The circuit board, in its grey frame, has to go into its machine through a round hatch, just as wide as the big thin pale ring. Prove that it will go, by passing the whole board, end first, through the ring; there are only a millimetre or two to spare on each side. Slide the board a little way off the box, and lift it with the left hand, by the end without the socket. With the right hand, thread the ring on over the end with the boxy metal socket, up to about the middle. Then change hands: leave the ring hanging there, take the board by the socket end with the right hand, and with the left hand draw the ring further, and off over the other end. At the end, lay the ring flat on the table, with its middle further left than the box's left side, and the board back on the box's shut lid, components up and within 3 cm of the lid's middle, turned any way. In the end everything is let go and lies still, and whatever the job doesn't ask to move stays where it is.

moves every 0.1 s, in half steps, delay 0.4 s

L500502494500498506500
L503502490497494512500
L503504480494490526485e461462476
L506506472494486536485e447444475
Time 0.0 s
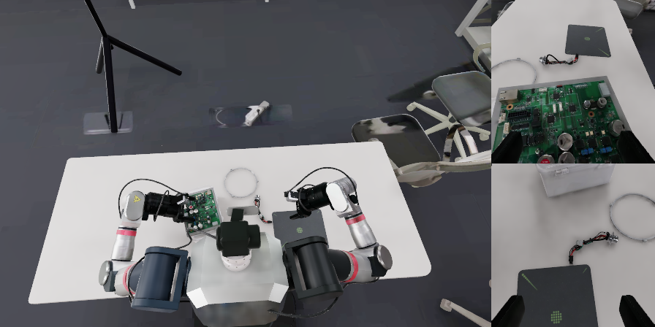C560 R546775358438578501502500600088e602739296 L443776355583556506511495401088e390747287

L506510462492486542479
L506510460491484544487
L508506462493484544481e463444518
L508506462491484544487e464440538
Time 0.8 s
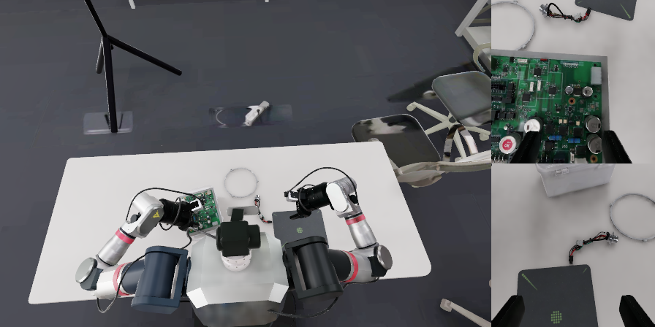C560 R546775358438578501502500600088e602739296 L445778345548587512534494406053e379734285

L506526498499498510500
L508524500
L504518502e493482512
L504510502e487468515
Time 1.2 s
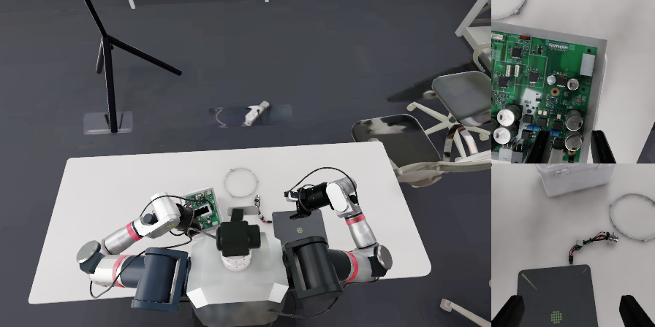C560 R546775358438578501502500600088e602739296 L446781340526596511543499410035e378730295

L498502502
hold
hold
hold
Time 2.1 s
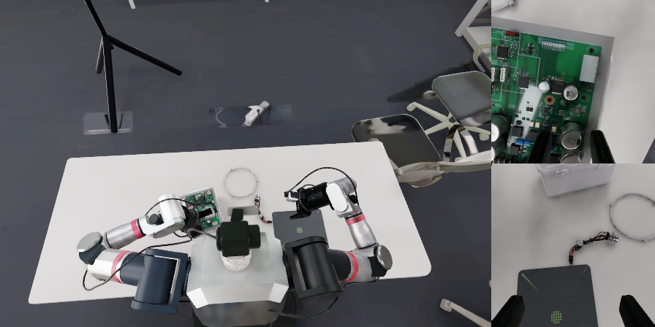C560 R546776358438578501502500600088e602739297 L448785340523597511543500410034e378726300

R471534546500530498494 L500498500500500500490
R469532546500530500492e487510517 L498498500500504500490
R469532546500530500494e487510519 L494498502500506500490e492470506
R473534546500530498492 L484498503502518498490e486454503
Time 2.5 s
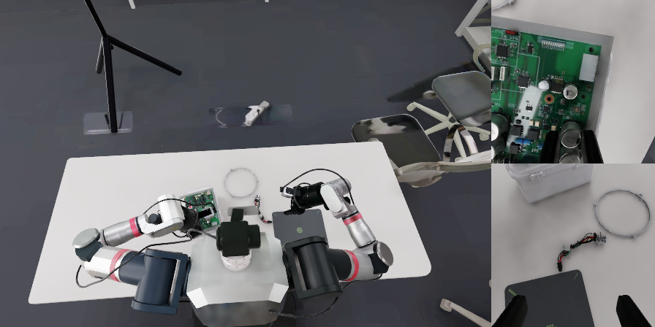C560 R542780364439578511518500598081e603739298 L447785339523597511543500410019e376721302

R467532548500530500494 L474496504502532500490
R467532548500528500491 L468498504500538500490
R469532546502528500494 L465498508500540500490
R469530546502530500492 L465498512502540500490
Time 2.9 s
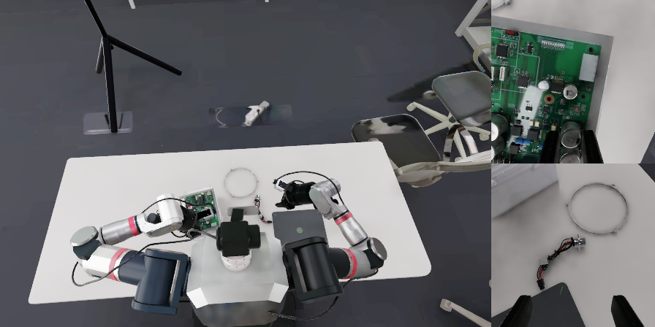C560 R536787374443579524540500592071e599742301 L446785339524597509538499408019e375718302

R467532546500530500494 L467496512502540498490
R467532548500530500491 L467496516500540498490
R467530548500530500494 L469498518500540500490
R467530548500530500492 L471498520502542500490
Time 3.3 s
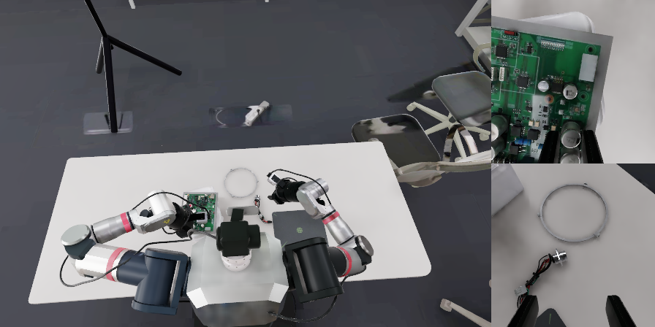C560 R530793384450579537559500580061e591749305 L439785339525597502510499400019e373710301

R467530546500530500494 L473498518502542498490
R467532546500530500491 L475498521500540498490
R467530546500530500494 L477498523500540500490
R467530546500528498492 L480498525500540500490
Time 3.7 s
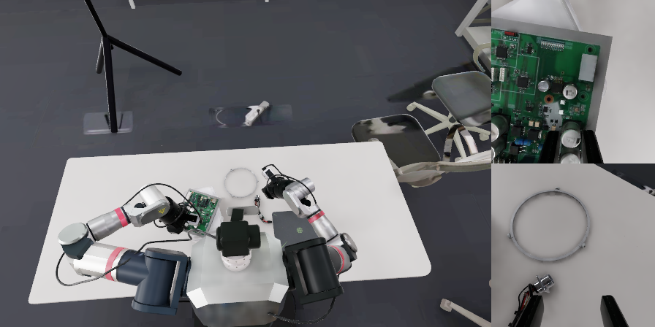C560 R524800394460579547576501565051e580755308 L432785342525597494478499402019e372707302

R467528544502528498494 L483498523500538500490
R476520533502520500495 L489498517500526498490
R483514521500512500500e484492525 L495500512500516498490e503484516
R495506512500506500500e503490518 L500500506502508500490e501482512
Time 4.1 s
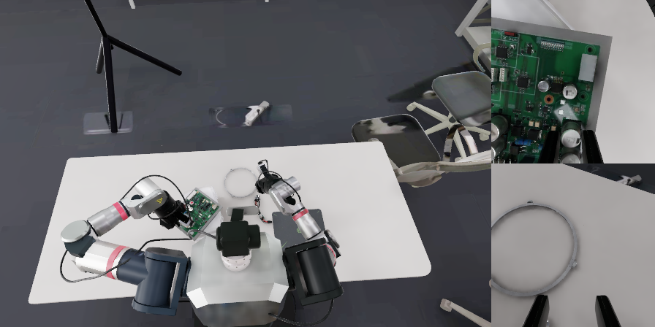C560 R518807404472579554589501545041e566759313 L426785346522597486449499414019e374708305

R500500504 L500498504
hold
hold
hold
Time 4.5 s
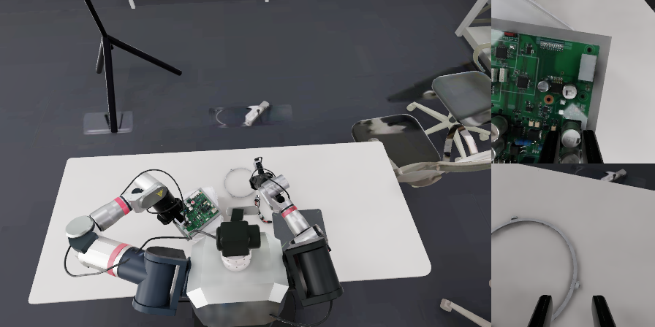C560 R513811409479579558594501533035e558760317 L424785348520596483435500424019e375708308

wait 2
L500500502500500500515
Re517490513 L500500502500500500515
Re521488515 L500496500498498498511e500480506
L500494498e500476506
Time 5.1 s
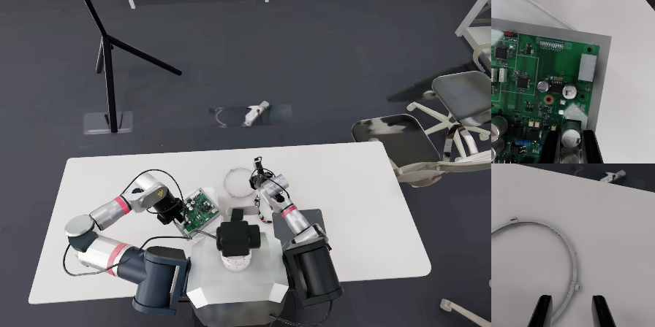C560 R513811410479579558594501533035e559759318 L424785348519597483435500424019e375707308

R494506504 L496480498494492498500
R496510508 L500468496490486493500
R495522518498502500495 L498472494479468485500
R490530525500502500495e494480534 L497480490469452478500
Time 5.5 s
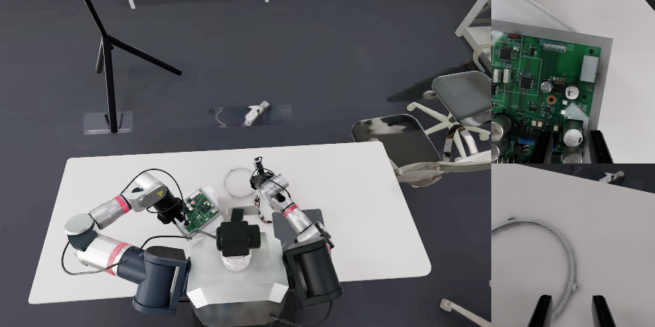C560 R514811410480579558594499533035e560758319 L424784349520596483435500424032e375706309

R490532527500500500493e492478538 L493490484463444474500
R496534530 L493492484462442472500
R496532528500502500495 L491494483460440472500e493498482
R493528524 L491496481460440472500e491498479
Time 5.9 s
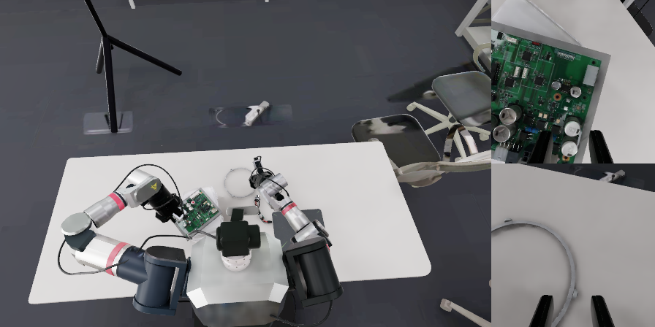C560 R512814413480579558594500533032e558757321 L424779348532592477449496414032e374703308

R497520518 L489504479460442470500
R501512510e501482522 L489508477460442466500
R504506506e509484519 L487510477462444466500
R512504507 L487512477462444466500
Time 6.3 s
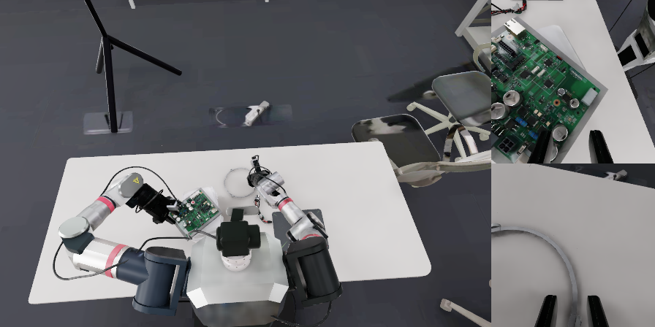C560 R510821418480579558594500533025e554754327 L424776345561575473485477404032e373703304

R510504505 L489510477462444464500
R510506505 L487510475460444464500
R510504505 L491518479460444464500
R508504504 L493524484460446462500
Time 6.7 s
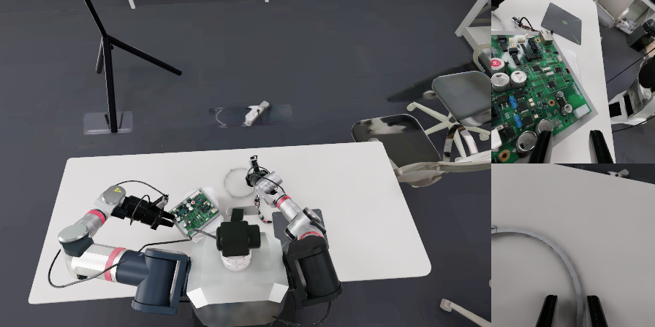C560 R509823419479579558594500533025e552752330 L422777342586550487515451414032e371707298

R508502504 L497528486458448459500
R508500502 L499532486458450459500
R508498502e511488513 L501534486458452459500
R508500502e513488513 L501536488458452459500
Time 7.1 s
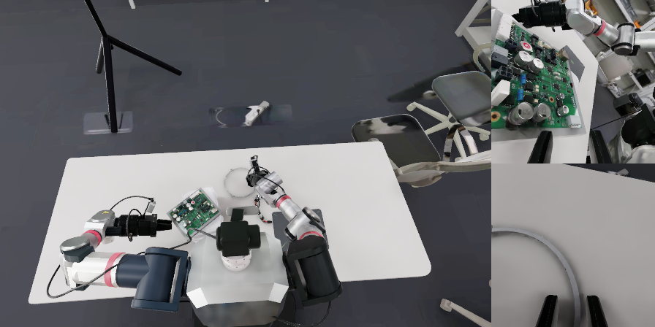C560 R509824420479579558594500533025e552752330 L420778339596525514528425440032e371713290

R506498506 L506530496462456464500
L514526505466460470500
L515516509475474478500
L514510507485484485500e510514475
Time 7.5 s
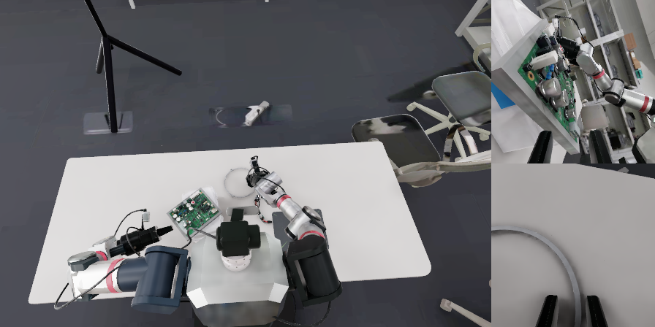C560 R509825420480579558594500533025e552751331 L420784337590505544518405475032e374723282

L508504504492492494500e507508482
L502502498
hold
hold
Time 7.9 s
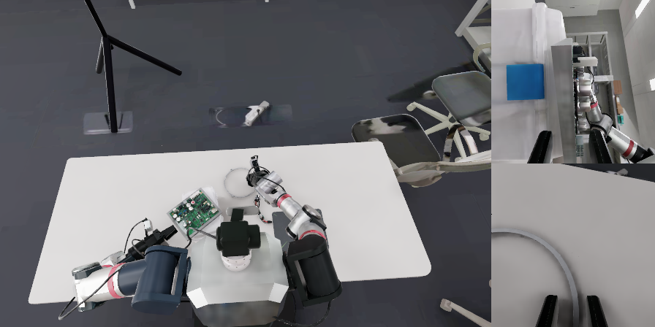C560 R510824420480579558594500533025e552750332 L423788339577500563502400498032e376728275

hold
hold
hold
hold
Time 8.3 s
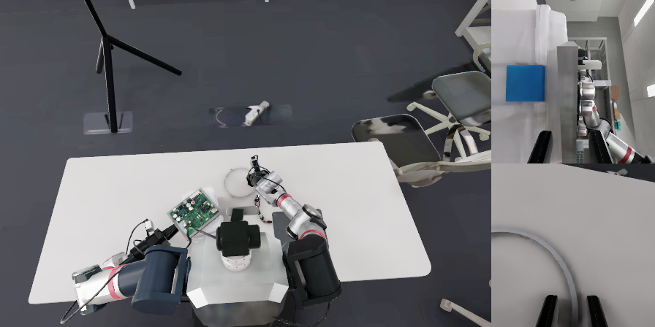C560 R510824420480579558595500533025e553750332 L423789339576500565500400500032e377729274

hold
L510500501
L520500501
R502500498 L522498505500500500496
L517500509
L513500511502500498493
L513498513502500498495
R500500498498500500476 L508498508500500500473
R500500498498500500476 L504498504500500500475
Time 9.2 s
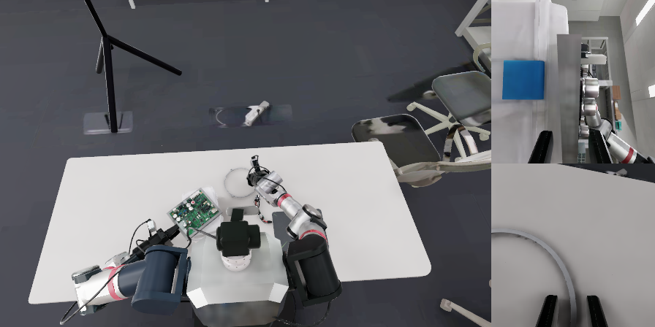C560 R510824420480578559595500533025e553750332 L426789339576501565501400501030e377729273

R500498500500500500489 L502500502500500500486
R500498502500498500495 L502500502500500500486
R500500500500500500495 L502500502500500500486
R502500500500500500495
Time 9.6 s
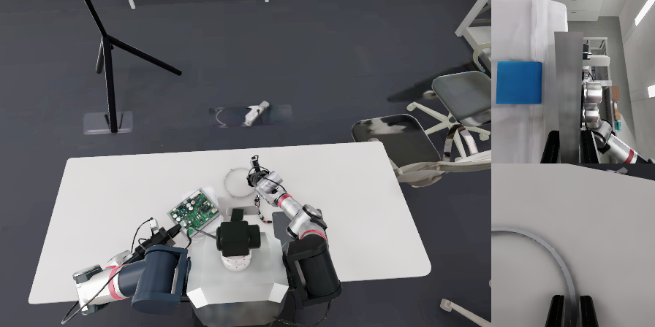C560 R510825420480579558595500532009e553750332 L428789341576500565500400501015e377730274

hold
hold
hold
hold
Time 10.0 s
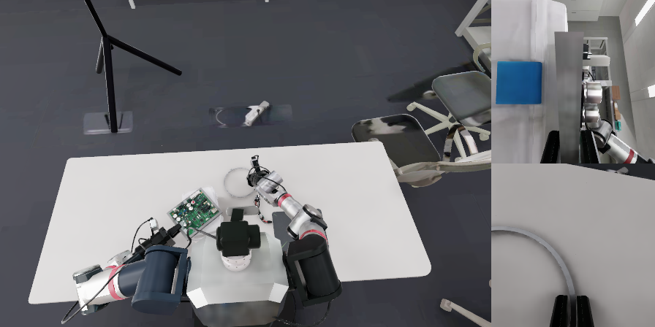C560 R510824420480579558595501533006e553750332 L428789341576500565500400501016e377730274

R498496500 L500496500
R498492500 L500492500
R500484496498502502495 L498480498
R502476494498502506495 L498472498
R505464480493504520495 L500462500
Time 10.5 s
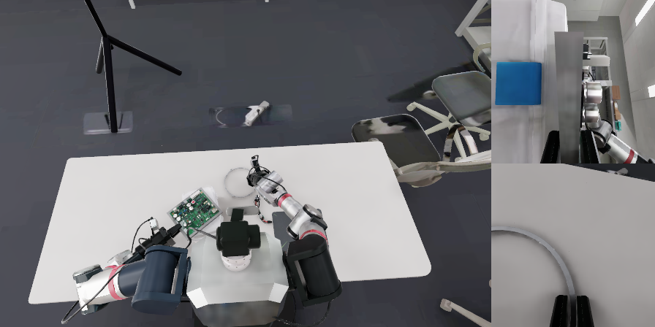C560 R510824420480579558594500533006e554750332 L428789341576500565500400501016e377730274

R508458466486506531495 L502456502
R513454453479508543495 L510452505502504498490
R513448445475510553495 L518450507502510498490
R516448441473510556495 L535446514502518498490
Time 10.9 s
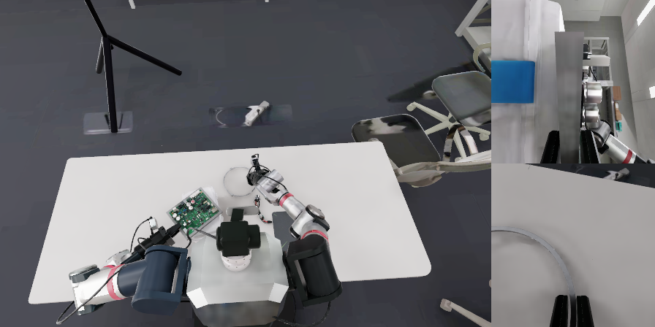C560 R510820419477579557594505532006e558750331 L428785341576502565501400502015e375726273

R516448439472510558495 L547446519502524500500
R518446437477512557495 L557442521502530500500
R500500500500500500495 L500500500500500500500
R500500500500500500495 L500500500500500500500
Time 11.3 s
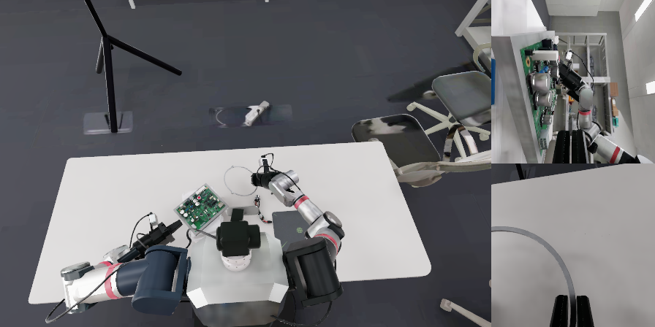C560 R511809409453575546588540524006e572751325 L431776342579500561500400501000e372719275

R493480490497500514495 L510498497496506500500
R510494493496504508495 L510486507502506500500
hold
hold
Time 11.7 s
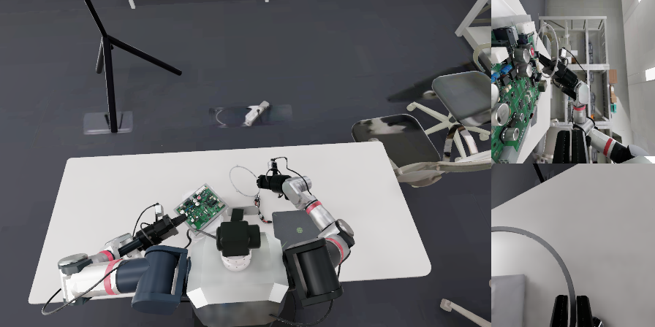C560 R512803402439568541578561515006e580751319 L437770345585500553500400501000e371716280

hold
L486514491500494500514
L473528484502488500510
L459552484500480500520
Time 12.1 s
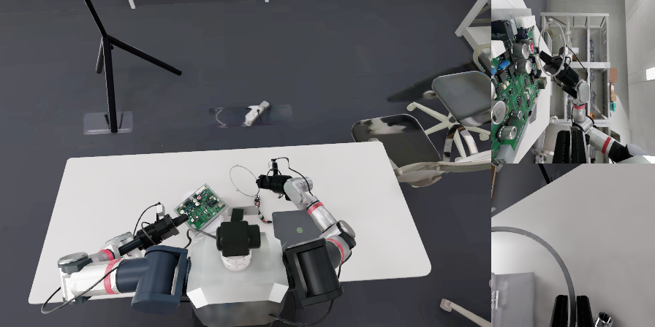C560 R513802400436566541575565513006e580751318 L438769345586500551500400501000e371715280

L453568485500474500512
L464570494500474500511
L478568503500478498505
L491544510500488498500
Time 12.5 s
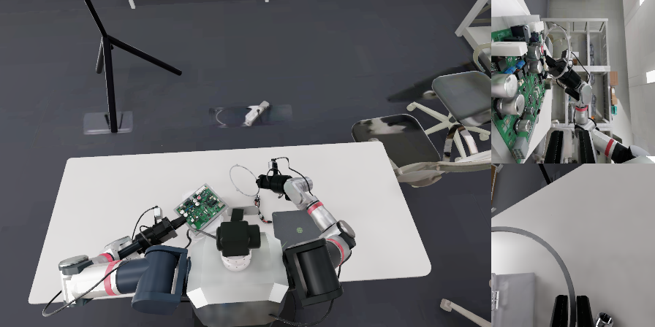C560 R513802400436565541575565514006e580751318 L435773344583500556500400500013e372718278

L503522512
L504506508
L502504502
hold
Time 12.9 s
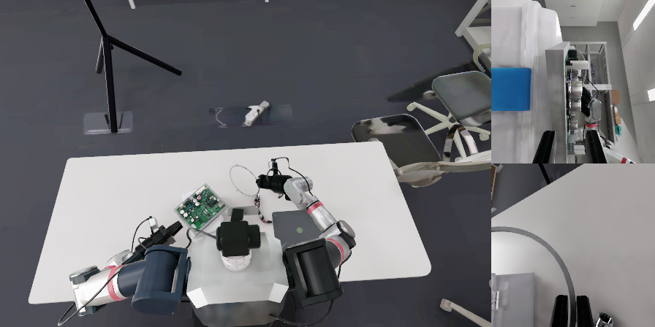C560 R513802400436565541575565513006e580751318 L428787343573500568500400500026e376728273

hold
hold
hold
L506500502
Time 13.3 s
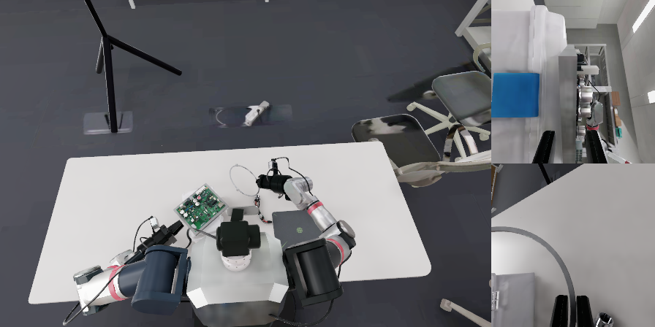C560 R513802400436565541575565513006e580751318 L429788344572500569500400500026e377731273

L510500507
L513498513
L515498515
L511498511500500500480
L506498504500500500480
L502498502500500500490
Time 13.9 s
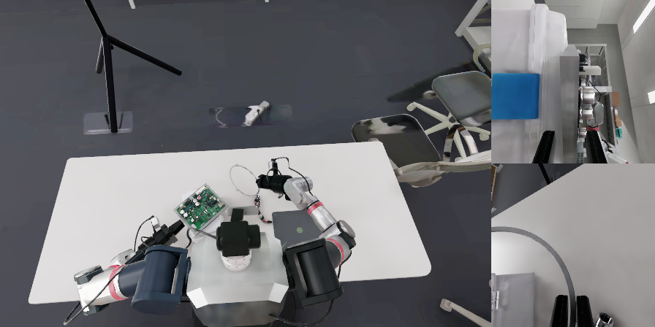C560 R513802400436565541575565513006e580751318 L430789345572500569500400500026e378731273

L502498502502500500493
L500498500502500500493
L500498500500500500493
L492498494
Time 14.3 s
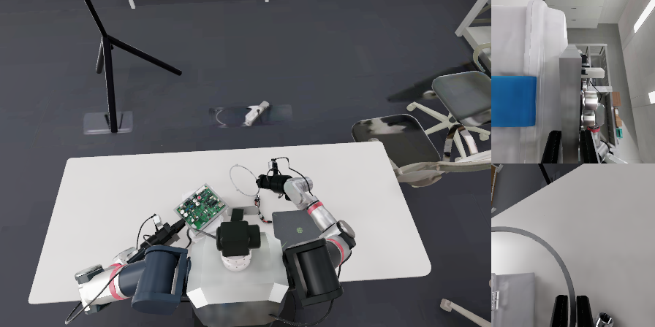C560 R513802400436565541575565513006e580751318 L432789347573500569500400500015e378732274

L487498489
L479498481
L475498477
L477500479
L481500481
L489500489500500500514
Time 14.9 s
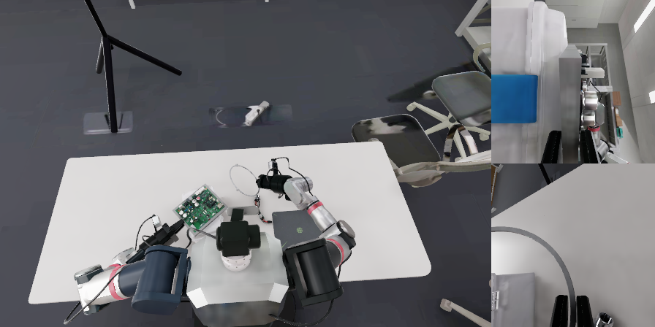C560 R513802400436565541575565513006e580751318 L430788345573501569500400500015e377731274

L496500494500500500511
L500500498500500500508
hold
L504500492
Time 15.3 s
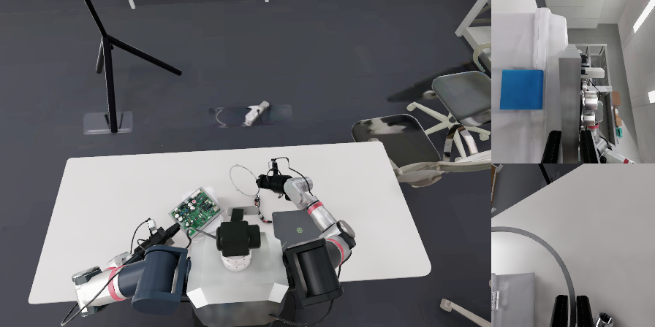C560 R513802400436565541575565513006e580751318 L426789342573500569500400500016e377730272

L511502487
L511502485
L511502487
L506502492
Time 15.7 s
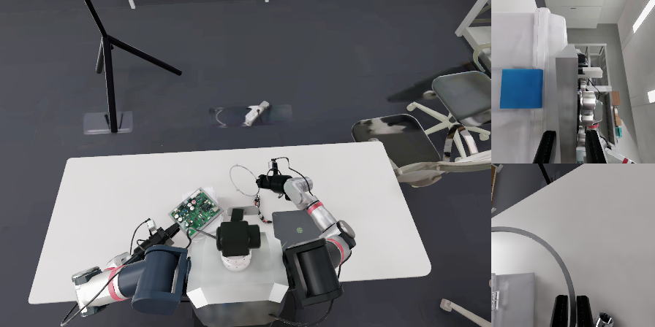C560 R513802400436565541575565513006e580751318 L426788341573500569500400500025e377729272

L502502496
hold
hold
hold
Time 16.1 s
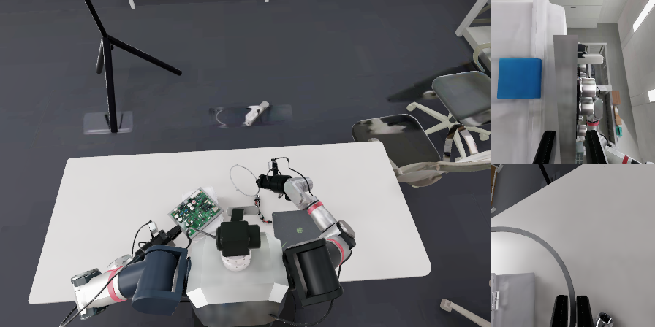C560 R513802400436565541575565513006e580751318 L428788339573500569500400500025e377729271

hold
L506500506
L511500513
L515498515
L515498517
L507498510502500498475
L502498506502500498475
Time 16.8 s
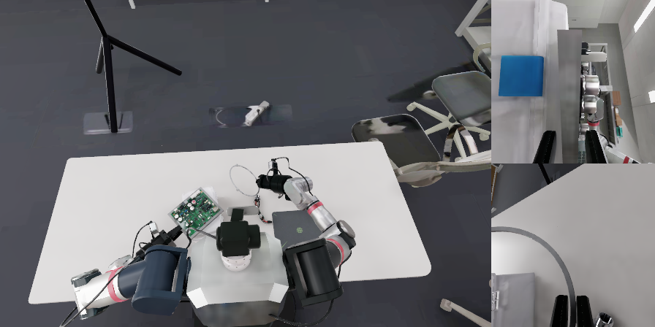C560 R513802400436565541575565513006e580751318 L429789339573501569500400501025e377729271

L500498502500500500486
L500498502500500500486
L500498502500500500486
hold
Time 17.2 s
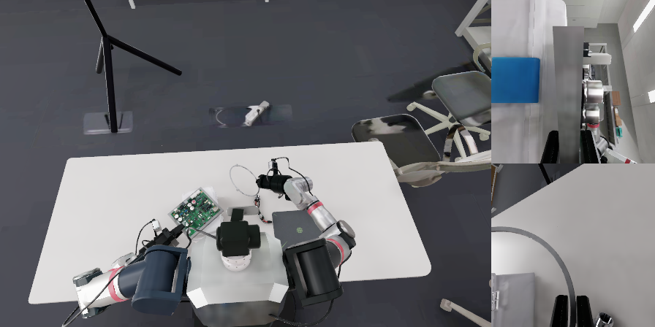C560 R513802400436565541575565513006e580751318 L431789341573500569500400500015e378731271

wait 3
R502494494502502504496 L500496502
R503488486502502508496 L500492500
R508470464499506524496 L500482500
R515452451498512538496 L500472500
R524440433499518550496 L508460502502504500490
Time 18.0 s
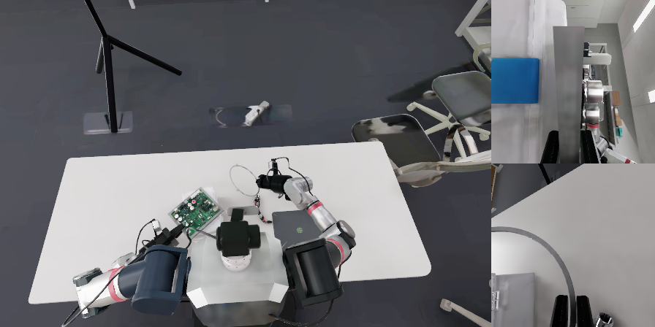C560 R513802400436565541575565513006e581751317 L431789341573500569500400500016e377730271

R525430421499520558496 L514456505502508500490
R527428413497520556496 L527448510502514498490
R527426415499522554496 L537444514502520498490
R527428415499522548496 L549438519502528498490
